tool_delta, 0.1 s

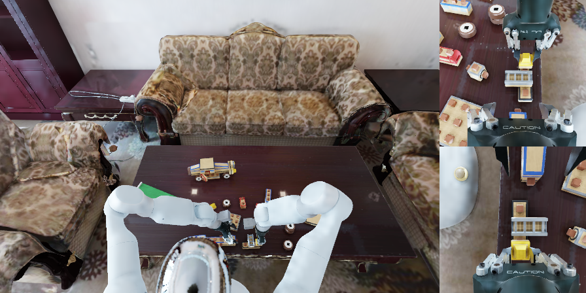R 178 1209 480, 1 100 1, -3 -1 100, 31. L 59 1168 496, 53 85 3, 3 1 -100, 74. Camera 1262, -2 71 70, 100 3 0

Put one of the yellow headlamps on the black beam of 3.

R502500501500500500469 L500500500500500500501
